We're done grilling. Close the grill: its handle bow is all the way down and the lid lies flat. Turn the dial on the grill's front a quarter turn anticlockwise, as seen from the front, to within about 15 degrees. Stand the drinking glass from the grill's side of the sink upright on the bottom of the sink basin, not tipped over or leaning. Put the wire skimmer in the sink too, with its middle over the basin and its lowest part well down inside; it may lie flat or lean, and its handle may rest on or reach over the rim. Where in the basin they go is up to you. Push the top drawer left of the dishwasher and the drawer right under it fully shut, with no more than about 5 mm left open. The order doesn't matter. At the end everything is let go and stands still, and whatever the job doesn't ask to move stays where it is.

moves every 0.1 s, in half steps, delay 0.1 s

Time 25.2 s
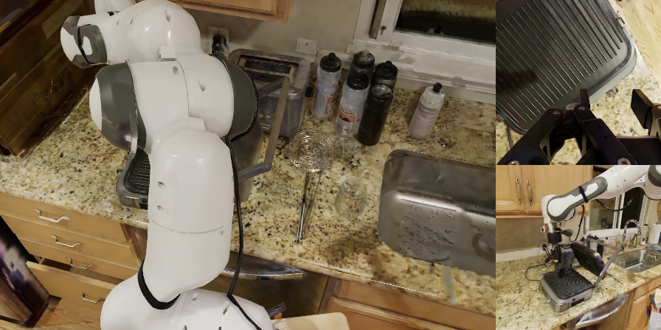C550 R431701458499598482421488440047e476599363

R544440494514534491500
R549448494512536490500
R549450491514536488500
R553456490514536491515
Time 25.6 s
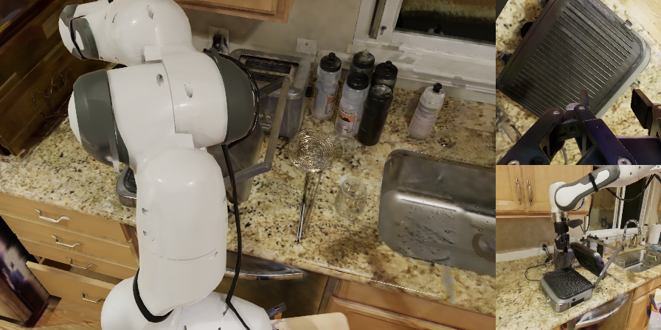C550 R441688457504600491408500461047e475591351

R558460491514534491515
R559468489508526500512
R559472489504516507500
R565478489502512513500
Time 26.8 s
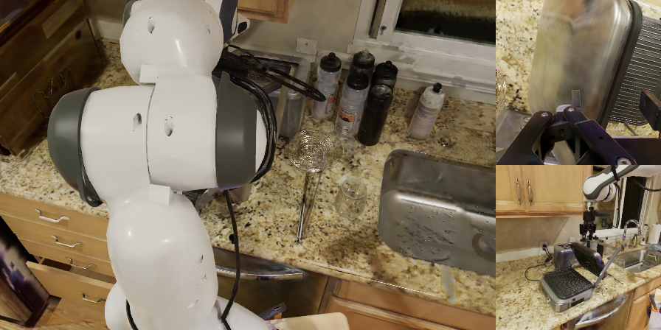C550 R481677448492600499400492500062e477583332

R568500489502510510500
R566500488502510510500
R566498488502512510500
R566498488502512510500
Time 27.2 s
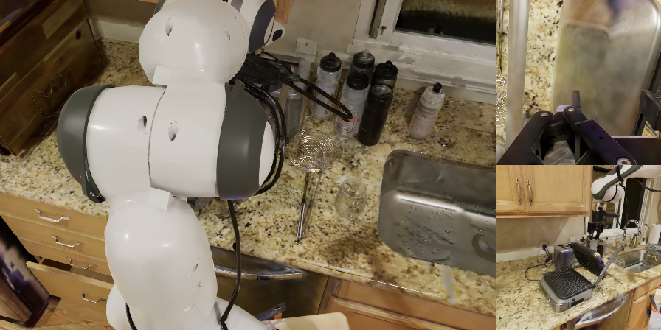C550 R496677445485599500401485508062e479583331

R566498488502510510500
R561498491502510510500
R551498495503508508500
R538498497502506507500
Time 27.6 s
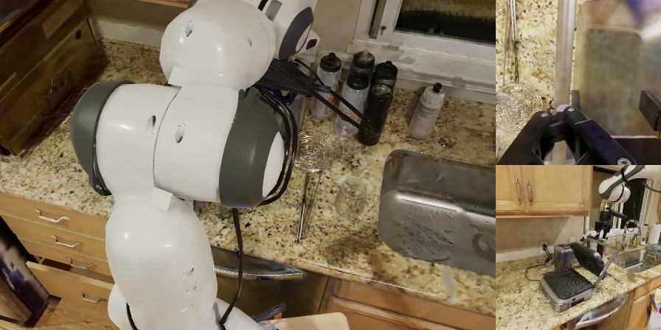C550 R509677442479598503403479516062e481583331

R520498499
R518498501500502503500
R519498504502504504500
R523498499502504504500
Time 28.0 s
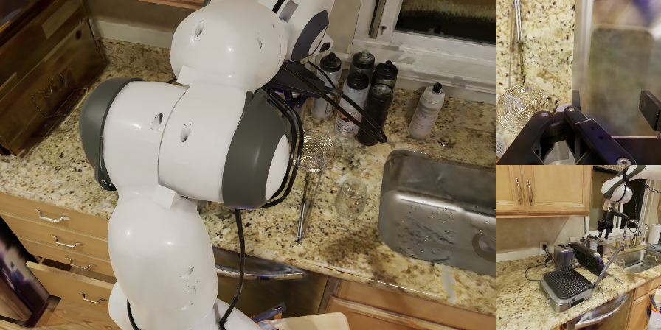C550 R514677441477597504405477519062e483583331

R518498501
R511498502501502501500
R514498502
R518500501500504503500
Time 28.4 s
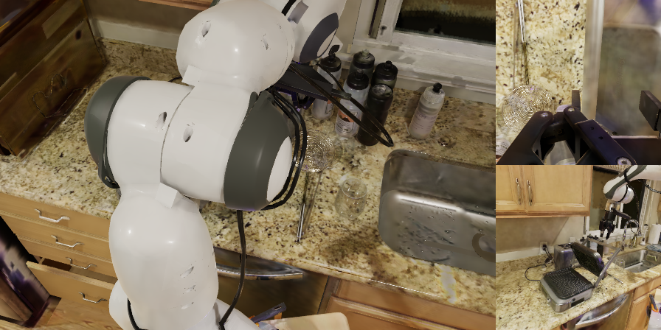C550 R518677441476597505405475520062e484583332

R516500501
R507498504
R502496504
R499498504
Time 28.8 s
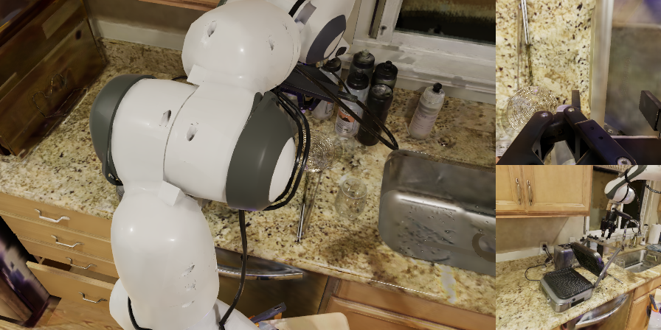C550 R520677440475597505406475521062e485583332

R500498503
R500498503
R500498503
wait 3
R496526502
R493552502500500503500
R492570503
R493564502
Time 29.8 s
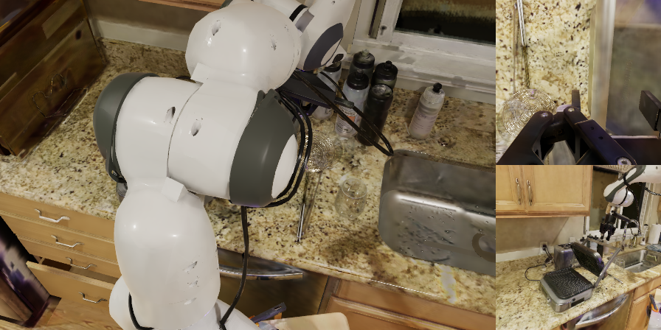C550 R519684441474596504406473521062e485584334

R492542500
R490534502
R496518502501502499460
R499508501501502499460
